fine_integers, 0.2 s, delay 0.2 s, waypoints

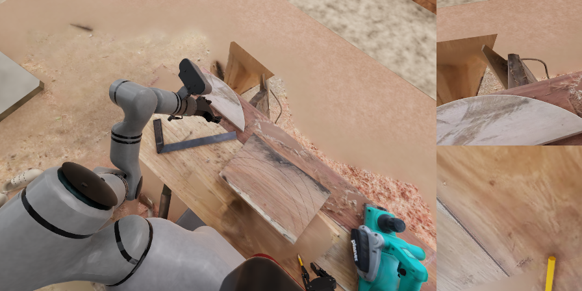R 168 -246 53, 27 43 -86, -84 54 0, 26. L 336 323 124, 56 -16 -81, -27 -96 0, 64. Camera 126 122 721, 21 17 -96, 68 -74 2
16827,-24560,5345,-12739,23284,3448,2619,33605,32290,12411,28860,-4033,9320,6420

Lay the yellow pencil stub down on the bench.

16584,-25091,3810,-12591,23388,3450,2556,33605,32290,12411,28860,-4033,9320,6420
